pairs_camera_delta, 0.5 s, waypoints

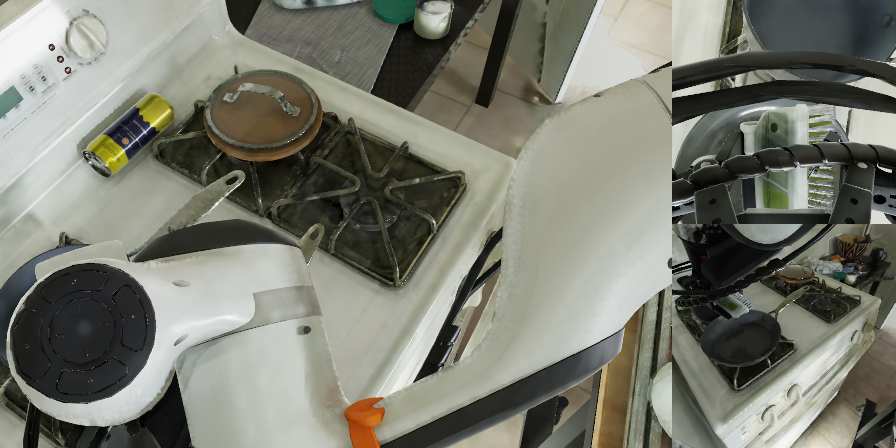R -203 153 635, -23 29 93, 39 -84 36, 64. Camera 785, 0 -55 -84

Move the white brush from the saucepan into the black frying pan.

position x=+31 y=+49 z=+42 rotation rx=-0.6 ry=+1.2 rz=-1.1 grip=-40
